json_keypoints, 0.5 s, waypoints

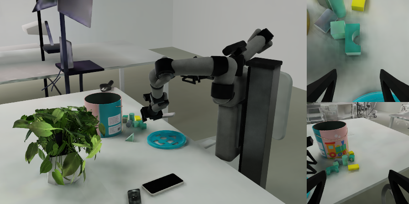R 402 -224 254, 78 61 -15, 62 -79 -1, 88. L 441 60 75, 54 -33 -77, -53 -85 0, 59. Camera -660 1527 845, 55 -76 -34, -81 -59 0
{"right": {"points": [308.9, -297.7, 272.0, 368.4, -181.5, 254.6, 435.6, -266.7, 253.9]}, "left": {"points": [376.0, 99.9, 167.7, 420.0, 26.4, 74.9, 461.7, 93.2, 75.2]}}

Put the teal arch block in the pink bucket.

{"right": {"points": [308.9, -297.6, 272.0, 368.1, -181.1, 254.4, 435.7, -266.8, 253.6]}, "left": {"points": [389.3, 95.2, 158.9, 434.2, 20.9, 67.1, 476.0, 87.4, 67.4]}}
